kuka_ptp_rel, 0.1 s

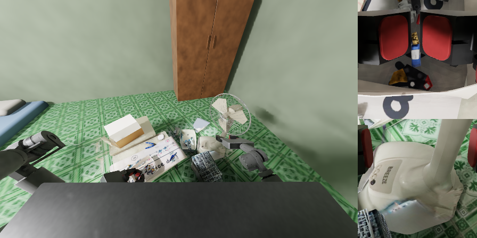R joints 102 -90 73 85 -14 -52 -157, 693 -422 153, 73 -2 -68, -2 -100 2, 106. L joints -142 -58 58 91 46 -46 51, 406 322 18, 47 -43 -77, -71 -70 -4, 2. Torso joints 266. Base. Camera 134 -1 952, 71 1 -70, 0 -100 -1

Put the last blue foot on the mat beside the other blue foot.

L: PTP_REL {A1 -0.84, A2 0.03, A3 0.17, A4 1.01, A5 -0.40, A6 0.00, A7 0.57}
L: GRIP(0.0)
